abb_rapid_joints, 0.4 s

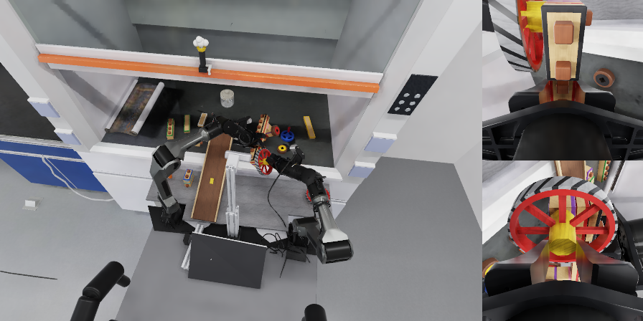R joints 19 46 -39 46 42 12, 195 -118 193, 55 68 -48, -3 59 80, 27. L joints -42 95 -88 -23 51 -31, 284 -52 181, 25 -62 -75, 14 78 -61, 31. Camera -461 -101 1108, 57 10 -82, 17 -98 1
T_ROB_R: MoveAbsJ [18.9,46.2,-39.4,46.5,42.5,12.1], vmax, fine, tool0;
T_ROB_R: g_MoveTo 27.3;
T_ROB_L: MoveAbsJ [-41.6,94.9,-87.6,-22.6,51.2,-31.3], vmax, fine, tool0;
T_ROB_L: g_MoveTo 31.3;

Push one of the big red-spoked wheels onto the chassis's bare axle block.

T_ROB_R: MoveAbsJ [18.7,46.3,-39.9,46.6,43.3,12.2], vmax, fine, tool0;
T_ROB_R: g_MoveTo 12.1;
T_ROB_L: MoveAbsJ [-41.3,95.3,-87.4,-21.6,52.1,-31.4], vmax, fine, tool0;
T_ROB_L: g_MoveTo 15.3;
